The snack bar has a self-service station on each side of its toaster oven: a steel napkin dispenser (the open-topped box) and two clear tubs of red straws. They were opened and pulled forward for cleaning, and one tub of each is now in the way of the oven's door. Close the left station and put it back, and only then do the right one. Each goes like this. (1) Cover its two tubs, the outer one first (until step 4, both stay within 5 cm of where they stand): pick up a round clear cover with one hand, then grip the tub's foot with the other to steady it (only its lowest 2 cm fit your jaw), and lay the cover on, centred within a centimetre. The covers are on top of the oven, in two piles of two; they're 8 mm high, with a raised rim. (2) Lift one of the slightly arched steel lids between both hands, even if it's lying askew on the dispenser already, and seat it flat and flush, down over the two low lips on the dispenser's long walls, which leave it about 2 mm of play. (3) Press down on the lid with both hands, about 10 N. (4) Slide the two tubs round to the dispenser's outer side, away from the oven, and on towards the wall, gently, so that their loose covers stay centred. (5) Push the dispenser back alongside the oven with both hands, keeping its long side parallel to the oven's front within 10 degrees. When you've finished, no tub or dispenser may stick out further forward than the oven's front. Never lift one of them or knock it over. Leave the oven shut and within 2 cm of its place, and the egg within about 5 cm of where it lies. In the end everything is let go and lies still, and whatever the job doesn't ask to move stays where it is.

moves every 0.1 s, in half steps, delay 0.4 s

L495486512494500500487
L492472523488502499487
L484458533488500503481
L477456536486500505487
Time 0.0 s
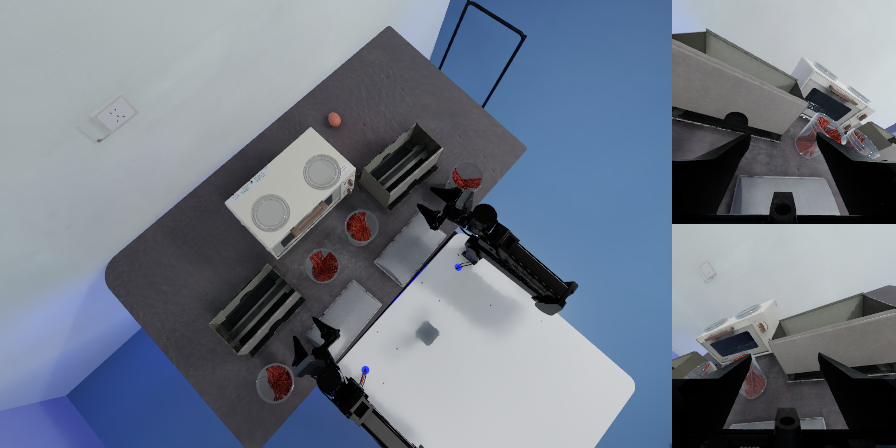C574 R566784354419515556557538573088 L476793256448529580565452559088

L473458540484500505481
L471458544484502505487
L468462548484502503481
L468464552484502503487
L468468554482502503481
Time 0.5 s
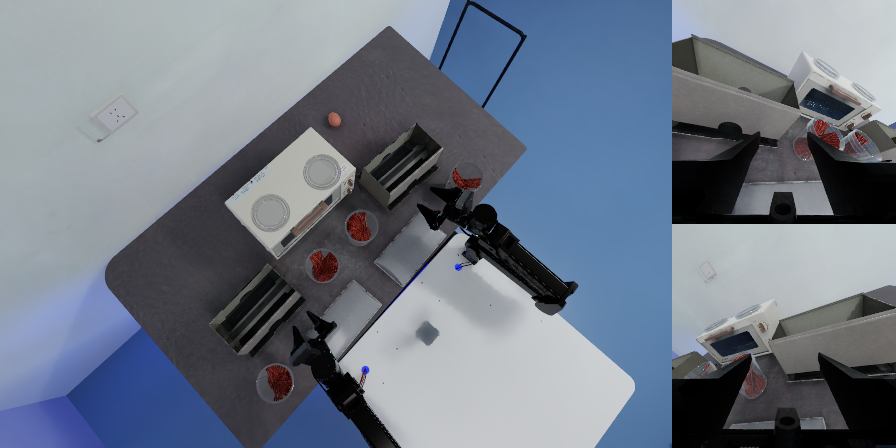C574 R566784354419515556557538573088 L473785264450539577565458564057

L468470556482502503487
L468476556480502503493
L466480558480502503500
L466482558480502501500
L468484558482504501500
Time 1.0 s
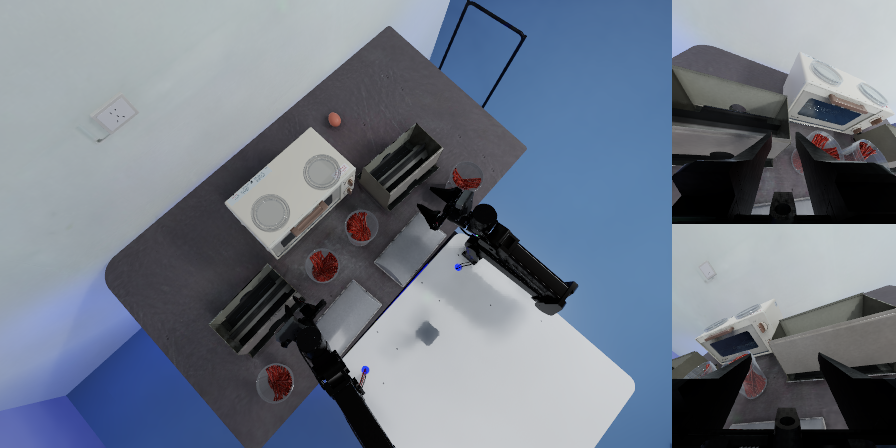C574 R566784354419515556557538573088 L466777275451548573566466567030

L470486558482504501500
L470486558482504503500
L470488556482504503500
L470490554480504501500
L470492556480504501500
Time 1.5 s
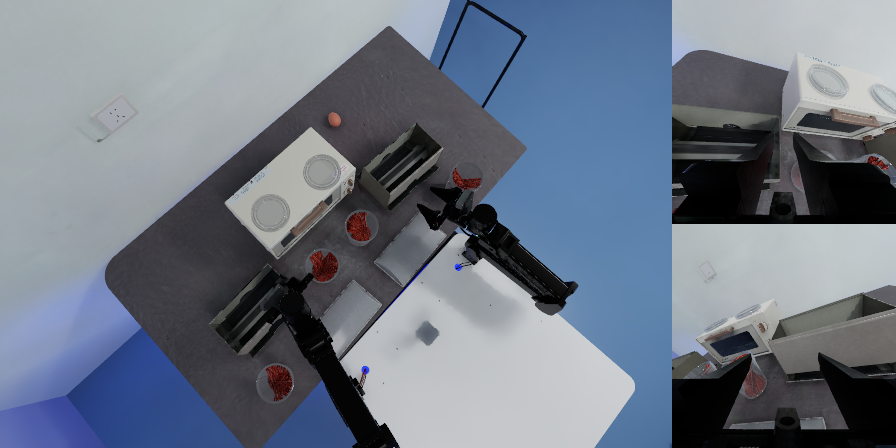C574 R566784354419515556557538573088 L458772290453559566568476570026

L472494554482504501500
L474498552482504499500
L476496552482504499500
L478500549482504501500
L479502547482504501500
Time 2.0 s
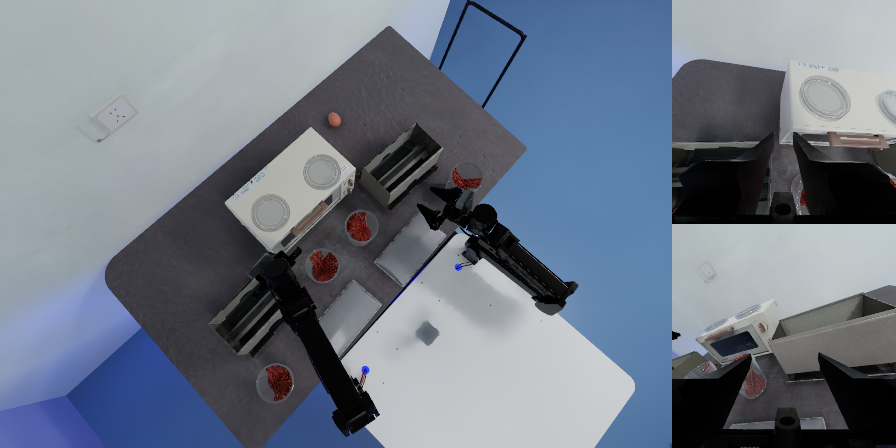C574 R566784354419515556557538573088 L450767305455567559570486570026

L479504547484506499500
L481508543484506499500
L490512525488504499500
L492516521488504499500
L490512525490502501500
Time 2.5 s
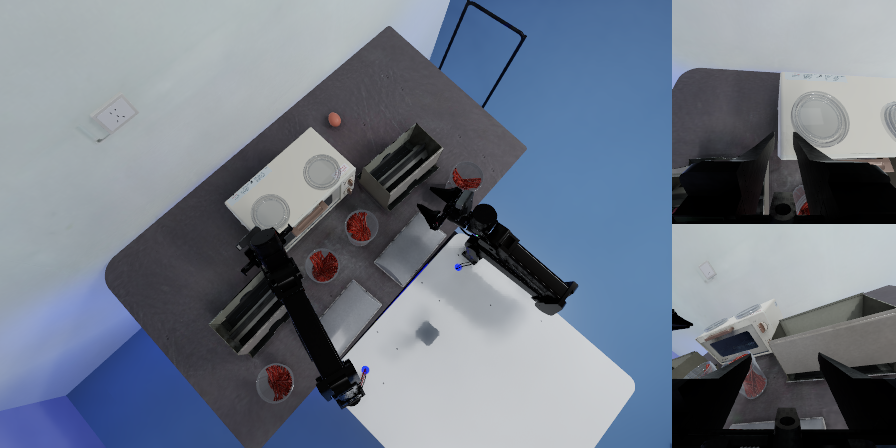C574 R566784354419515556557538573088 L444764318456572553573493568026

L490516525490502501500
L495518516492502499500
L493516512492502499500
L493516514494502500500
L493518516492504499500
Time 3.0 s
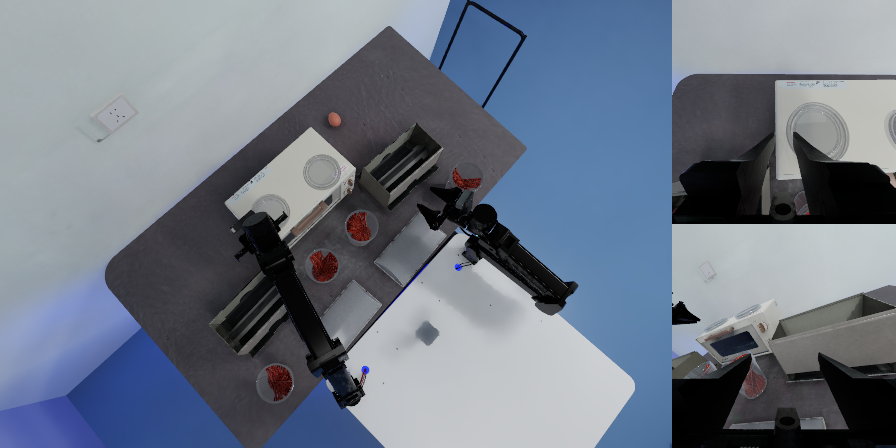C574 R566784354419515556557538573088 L441763325458575550574497567026

L493518516492504499500
L493520516492504499500
L495520512494502500500
L497518508
L500514504
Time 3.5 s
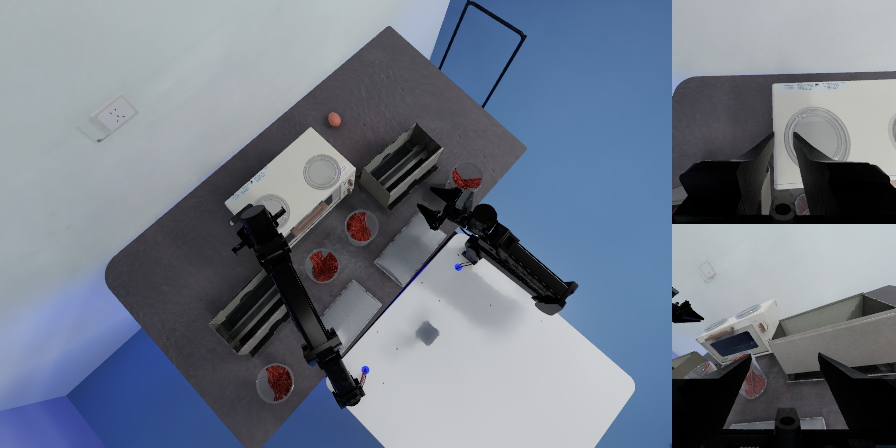C574 R566784354419515556557538573088 L440764328458577549576499565026

L500514504
L500516504
L500514504
L498512504
L498506502
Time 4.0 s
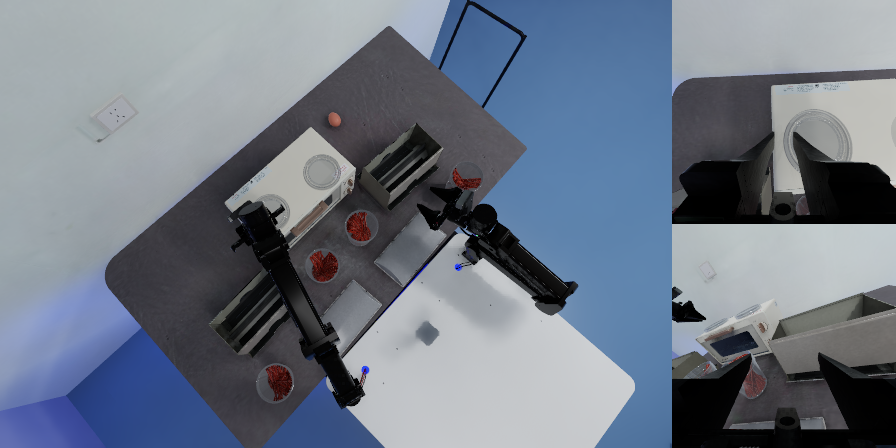C574 R566784354419515556557538573088 L439764329459577548576500565026

hold
hold
hold
L502512502
L504520502
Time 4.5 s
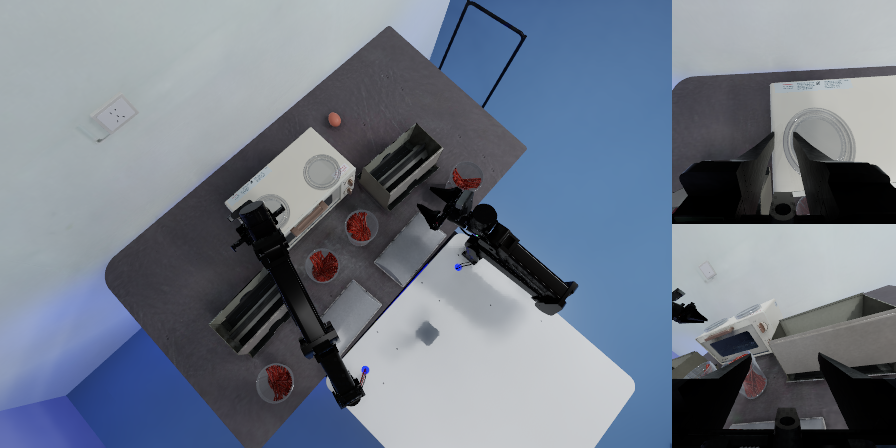C574 R566784354419515556557538573088 L439766329459578547576501565026

L504514502
L502502502
L500502502
L500506502
L500508502
L500506500
L500506500
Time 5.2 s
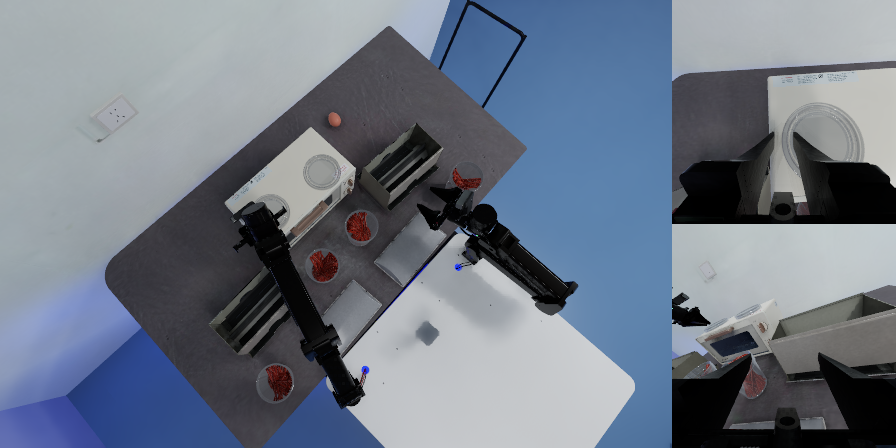C574 R566784354419515556557538573088 L440771329459579547576501564026

L500504500500500500474
L502504498498500500474
L502504496498500498488
L502506498498500498491
L502506498498500498491
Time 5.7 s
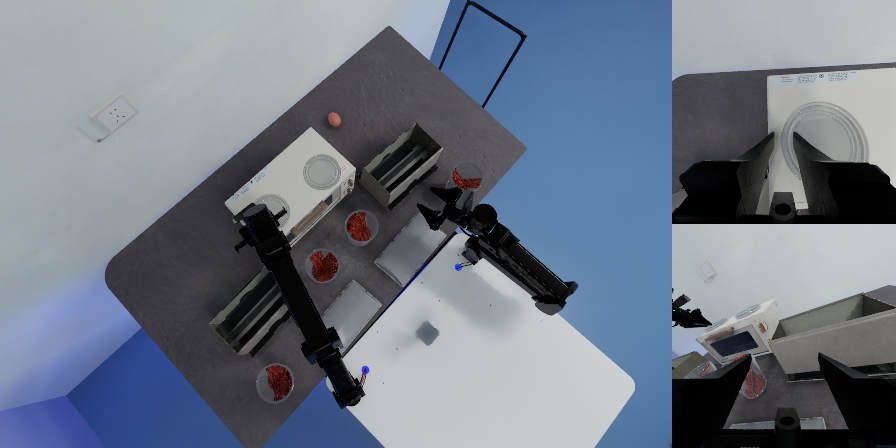C574 R566784354419515556557538573088 L439773330458577548576501564019

L502506498498500498491
L502504498
L502504498
L502504498
L502504498
L502504498
hold
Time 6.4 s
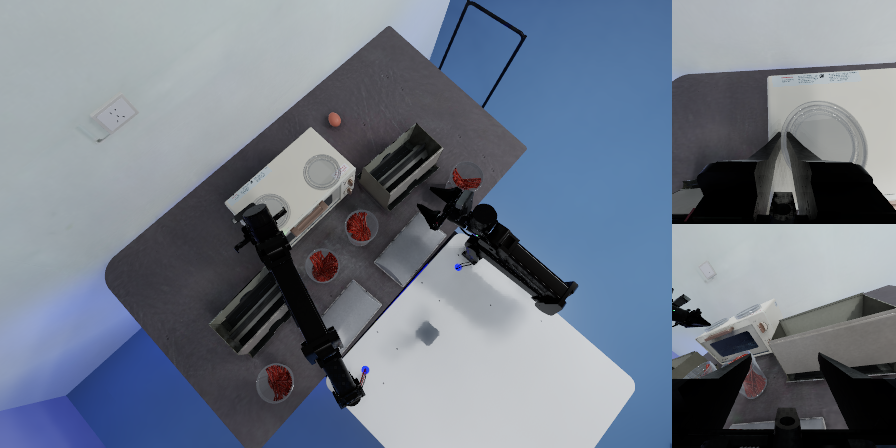C574 R566784354419515556557538573088 L439772330458577548576501565010

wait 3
R481502485500490496500 L500474500
R462504467500482494500 L500446500
R451506458503478492500 L499442482
R451502458505480490500 L499452466
R449502454505478490500 L496466452
R449500452505478492500 L490468445506500502491
R468496472504488496500 L488468469508500505491
R468494470504490496500 L488474469508500505491
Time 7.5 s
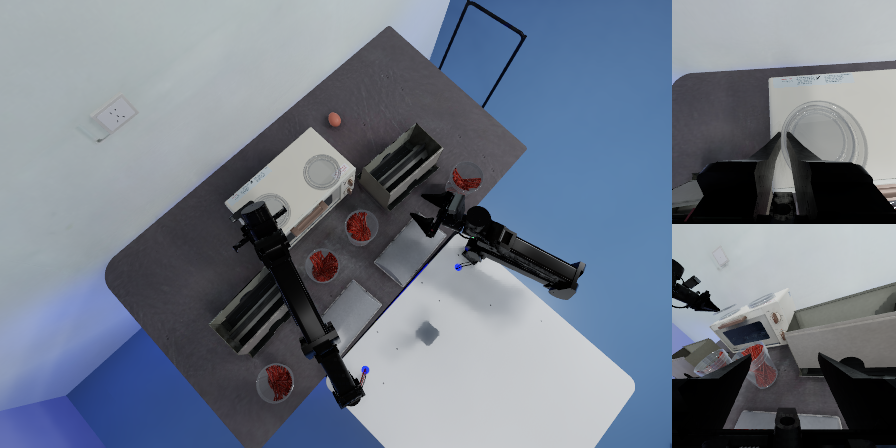C574 R559786346412519544548536580088 L441768327461580545577501564010

R459496457506484494500 L491482453506500502491
R467498463504486496500 L491476463508500505491
R467496463504488498500 L487472461510500507491
R459498453504486496500 L491482453508502505491
R465498457504486496500 L489480459506502504491
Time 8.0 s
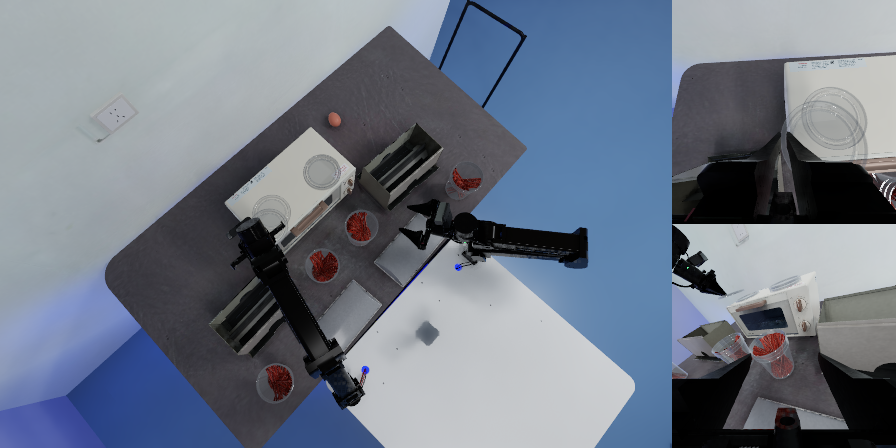C574 R548788334407525528535531588088 L441767313463583542576501565009

R465496459504488496500 L487478461508500507491
R460500449506484496500 L492486451506502504491
R463500455504486496500 L491484457508500505491
R463500455504488498500 L489482457508500507491
R458502447506486496500 L491484453508502507491
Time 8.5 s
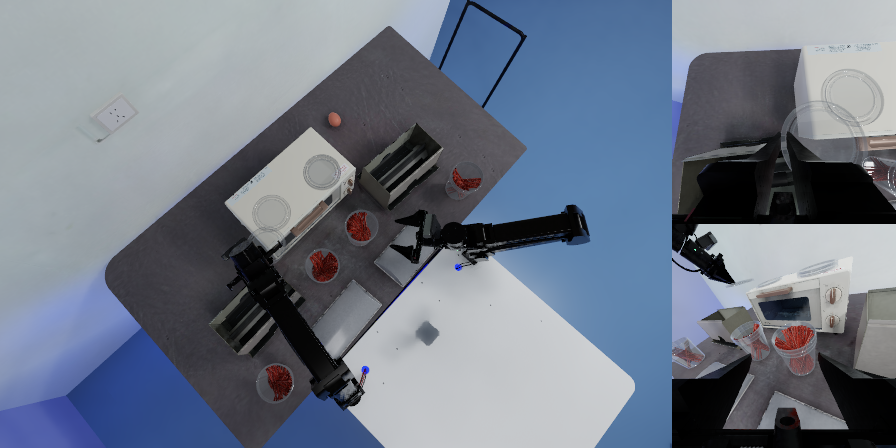C574 R541789324406529517525527593088 L440767301464583542576501565009

R462504451506488496500 L491482457508502507491
R459504453506488498500 L491482457507502509491
R456508449506486498500 L493486453508502507491
R458508449504486498500 L491486457508502507491
R456508447504486498500 L491484457507502509491
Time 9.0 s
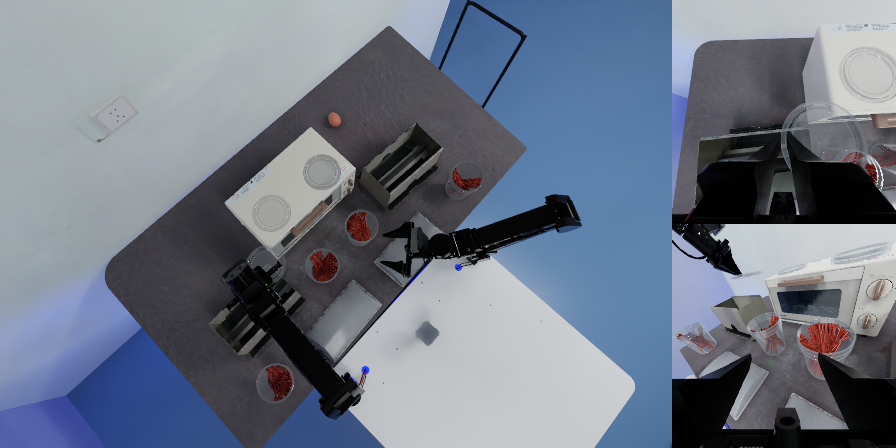C574 R532790311406533506514523596088 L439769287465584541575499566009

R454512442506484498500 L493488455507502509491
R456514445506484498500 L493486455507502509491
R456516443506484498500 L493486457507504509491
R452516440504484500500 L493488455505504508491
R454518440504484500500 L493488457505502510491
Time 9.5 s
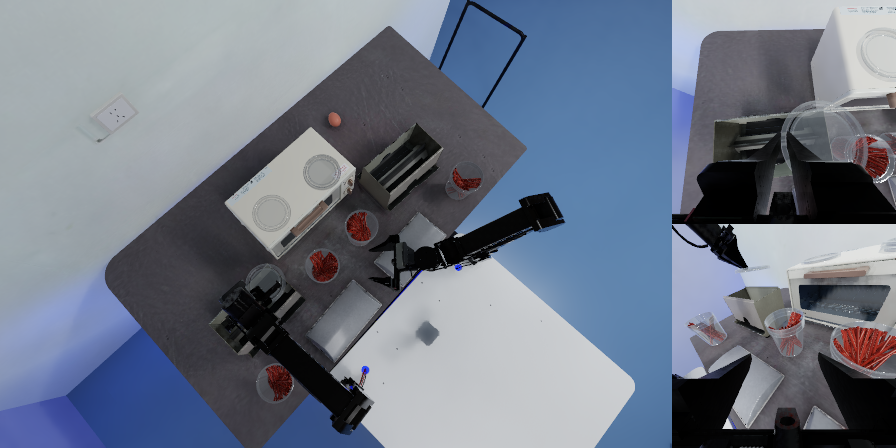C574 R522793299406535497504519598088 L440771274466585541575499566009

R456518441506484500500 L495488458505502510491
R454518438506484500500 L495488458507504511491
R454520438506484500500 L495490458507504509491
R454522440506484500500 L497490458507504511491
R452524440506482500500 L497490458505504510491
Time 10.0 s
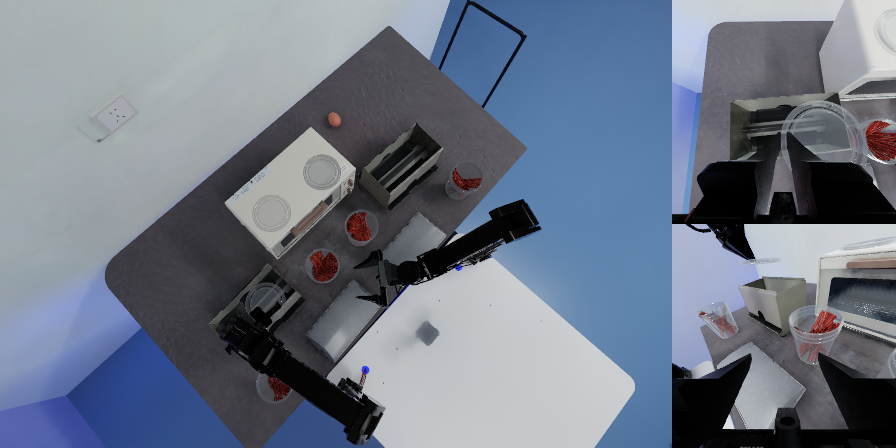C574 R512797287408536488493515599088 L440773263466585541575498566009

R454524442506482500500 L497490458505502510491
R454526440506482500500 L497494460505504510491
R454526438506482502500 L499494458505504510491
R454528440506482502500 L497494460505504510491
R456530441506482502500 L499494460505504510491
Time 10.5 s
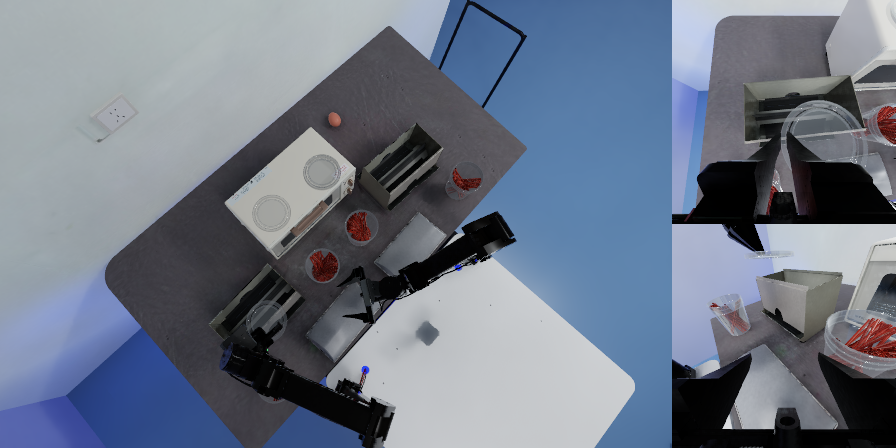C574 R500802272410538477479511597088 L441776250465584543575497566009

R456530439506482502500 L499496460505504510491
R458532439506482500500 L499496460503504510491
R458532439506482500500 L499496460503504510491
R460536439506482500500 L499498458503504512491
R464538441506484500500 L499498462503504512491
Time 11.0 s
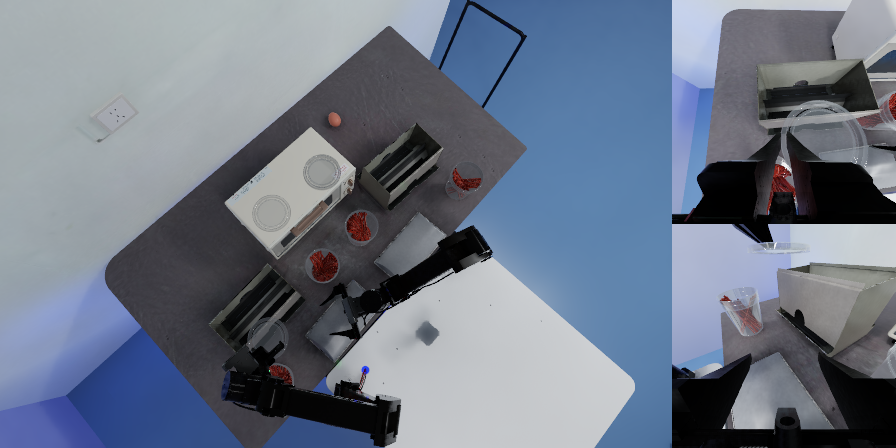C574 R488806259413536466466507594088 L442779238465583544575496566009

R466538439506484500500 L499500462503504512491
R467536435506484500500 L499502458503504512491
R474536442506486500500 L499502464503504512491
R482534443506490498500 L499502466503504512491
R486530445504492498500 L497502466503504510491
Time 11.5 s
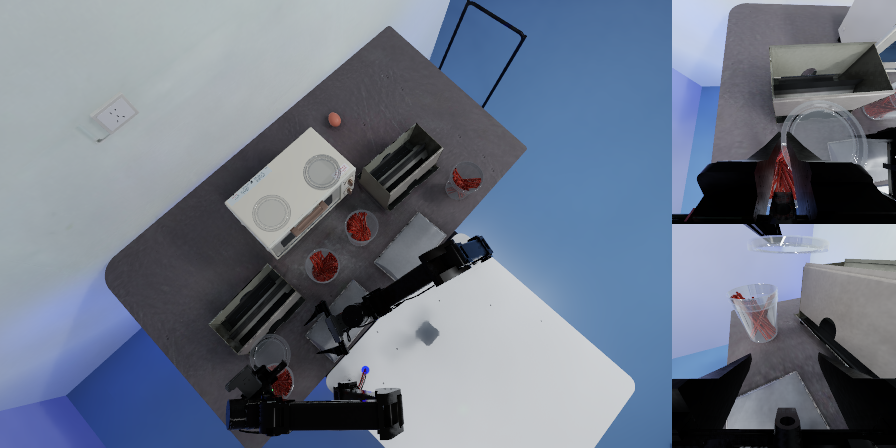C574 R478810245417535457455503589088 L444783227464581545575496566009

R490528449504494498500 L496500468501504510491
R493528463504496498500 L496496478501504510491
R491528481 L495496482501502512491
R493528491 L495496482501502510491
R492528495 L493494483501502510491
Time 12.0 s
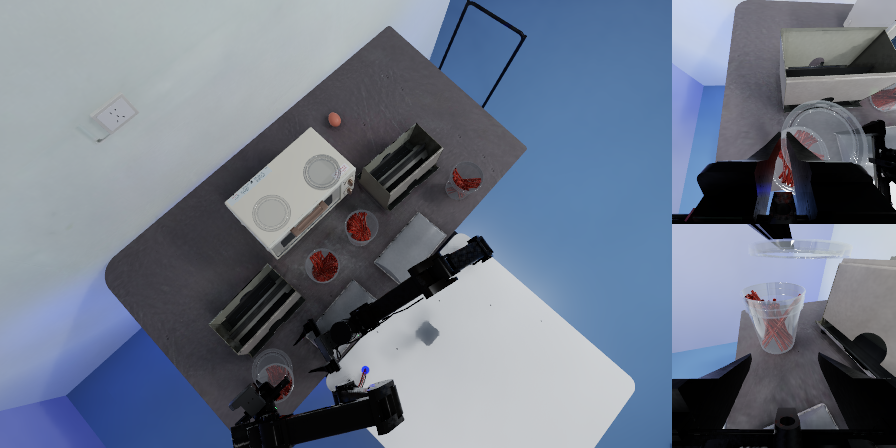C574 R472813231420534450447501585088 L445787218463580547575496566009

R494528498 L493492485501502510491
R494526498 L495492488501502510491
R494526498 L495494488501502510491
R494526498 L495494490499502510491
R494526498 L493492489499502510491
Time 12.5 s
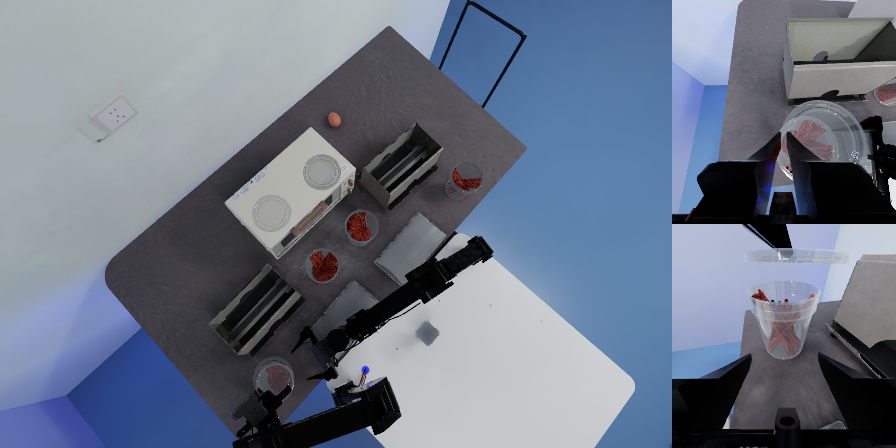C574 R471814228421534449446500584088 L446789213461579548575496567009

R496524500 L492488493499502508491
R500524502 L492488497499502508491
R500524502 L492486501499502508491
R500522502 L492486501499502508491
R500518502 L492486499501502508491
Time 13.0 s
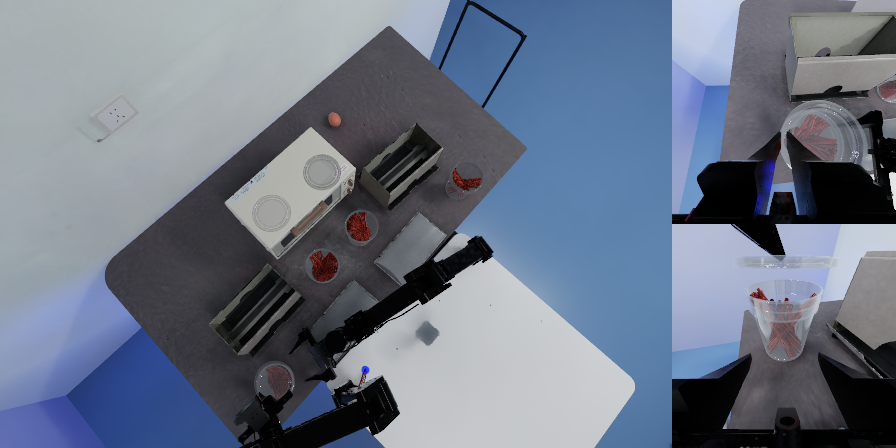C574 R469815227421534449446500584088 L446791210461579548575497566009

R498506502 L492486499499500510491
R498502500 L494488502499500508491
L494494500
L496498500
hold
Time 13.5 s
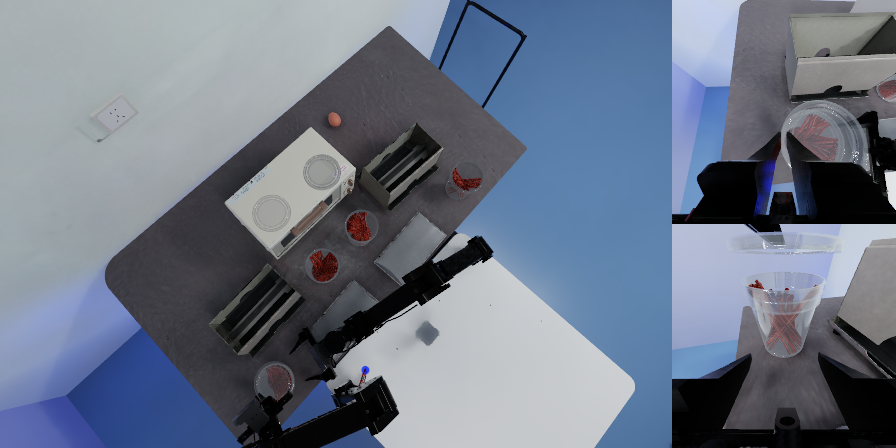C574 R470818227421536450447500584088 L446790210460578548575498566009

hold
hold
hold
R490506493 L500502498
R481512485 L500506498
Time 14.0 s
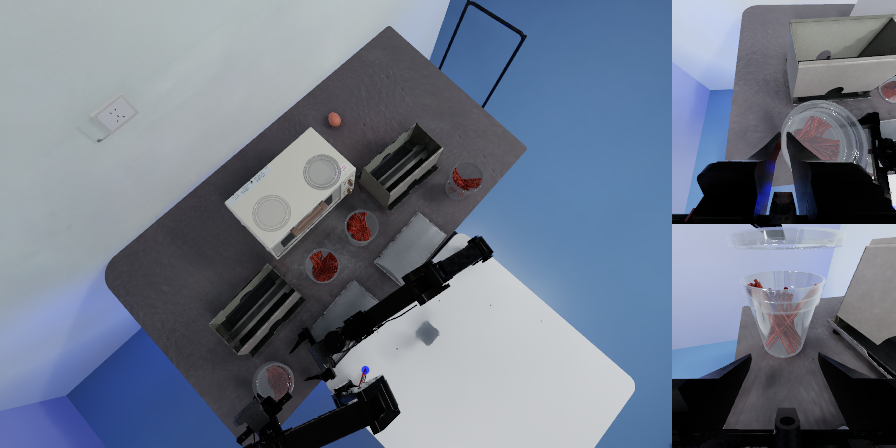C574 R469818227421536450447500585088 L445789210458577548575500566009

R477516482 L502508498
R477518482 L502508496
R477516480 L500508496
R477516480 L500510496
R477516482 L500510496
R479516484 L500510498
R489512491 L500506498
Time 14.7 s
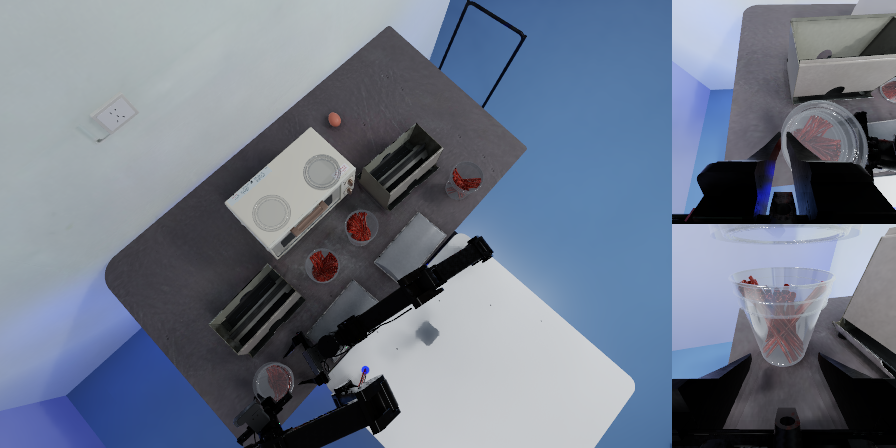C574 R463820223421535450447500585088 L445790210458577548575500566009

R491510491
R487506491
R487508491
R494510494
R494510496
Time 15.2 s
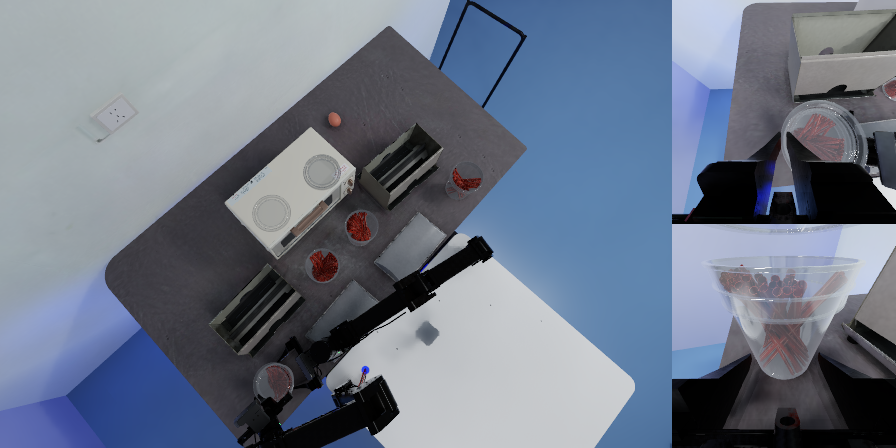C574 R459823220421535450447500585088 L445792210458577548575500566009

R490508493
R489508491
R490510493
R496508496500500498490
R500504498500500498490
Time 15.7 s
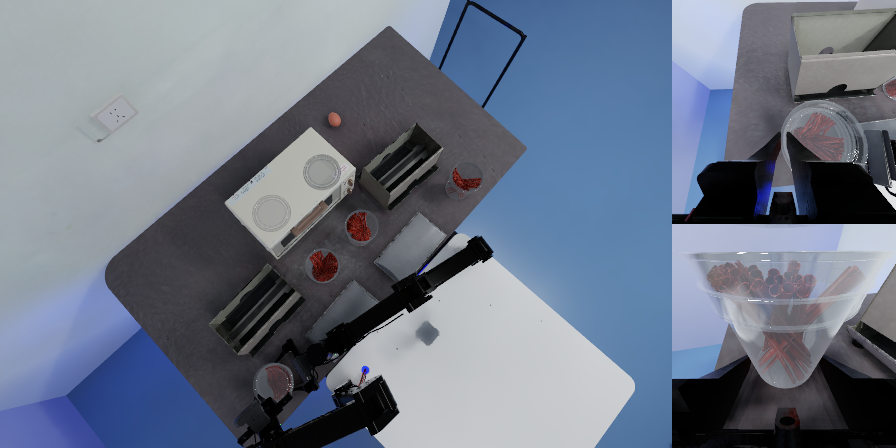C574 R456824218421535450447500585088 L445792209458577548575500566009

R500502500500500498492
R500502500500500498492
R500502500500500500492
hold
hold
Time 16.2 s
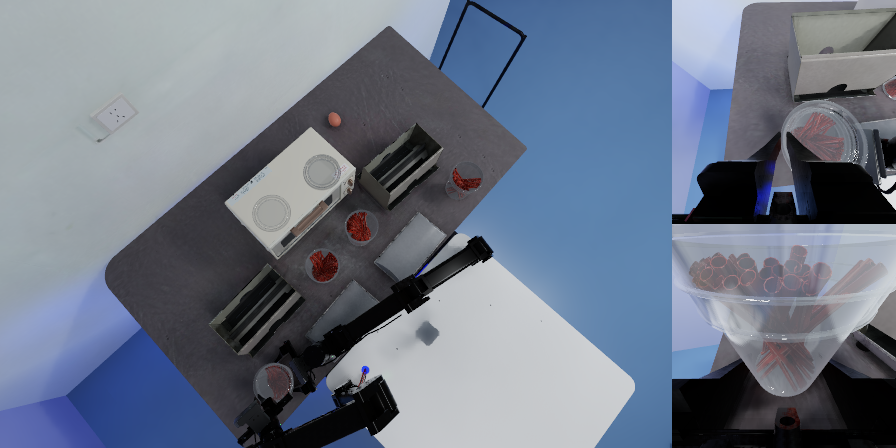C574 R455825217421536450447500585086 L445792209458577548575500566009

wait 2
L500508500
L500514498
L498516498
L496514496
L496514496
L496514496
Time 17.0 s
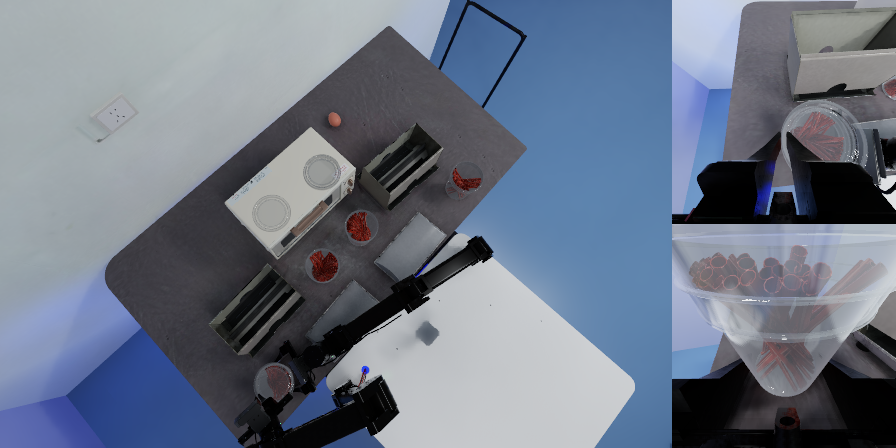C574 R455825217421536450447500585086 L446793210459577549575499566009

L496510498
L496504498
L498504496
L500502498498500498514
L500502498498500498513
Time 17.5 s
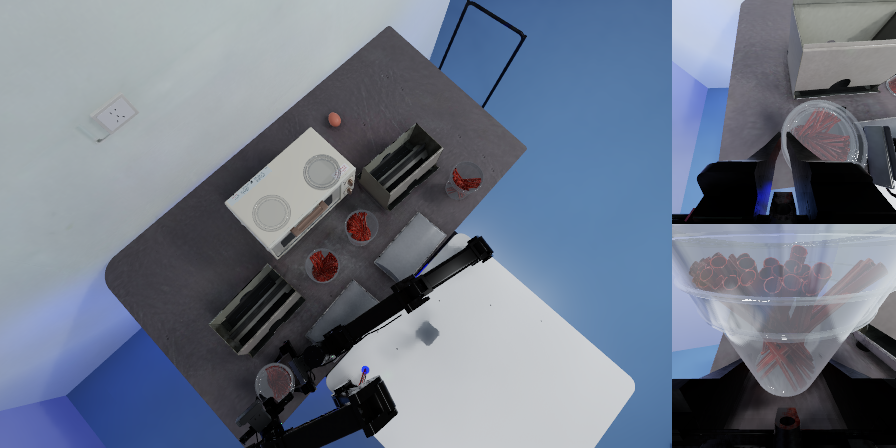C574 R455825217421536450447500585086 L445796209458576549575499566009

L500502496498500500510
hold
hold
hold
hold
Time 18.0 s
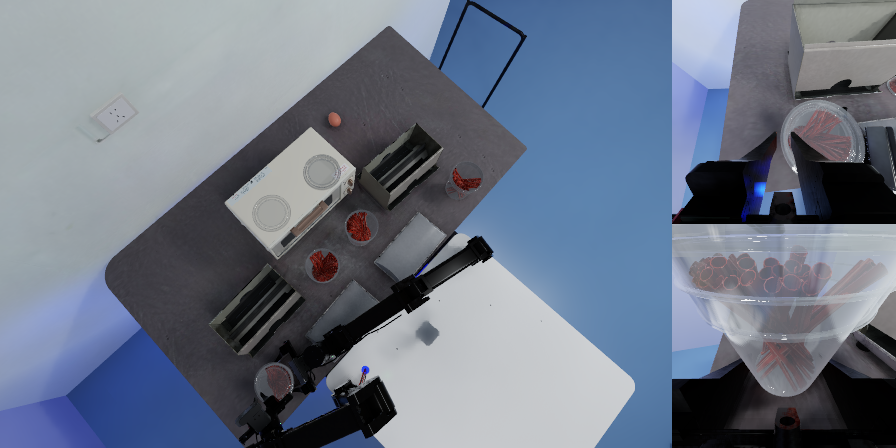C574 R455825217421536450447500585086 L445797209458577549575499566021

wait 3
R500502500500500500514 L500488500
R500500500 L500476500
R514496507 L500456502
R525490514 L502444502
R538466523 L500446524500502496500
R548456530 L498456548
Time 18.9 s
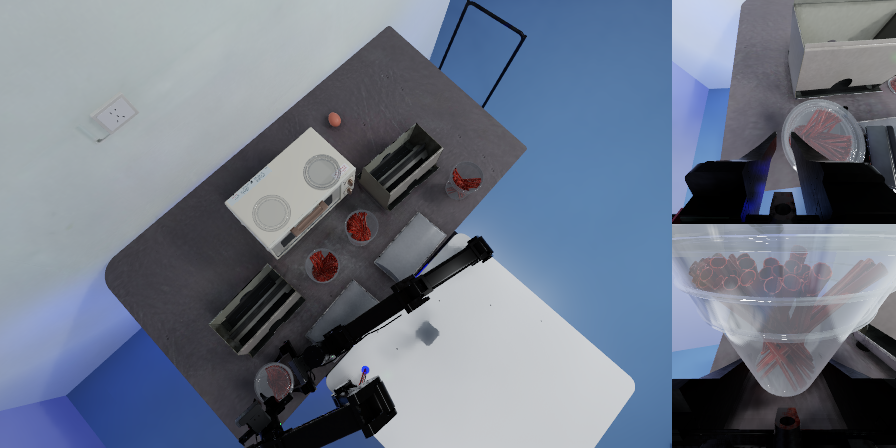C574 R455825217421536450447500585087 L445795209458577548575500566021

R550444530496500506500 L493466564498502494500
R548442528496500506500 L489472567
R533456518498500506500 L490482547498498496500
R514468533498508504500 L490482549498498496500
R504476552498518500500 L488482559498500496500
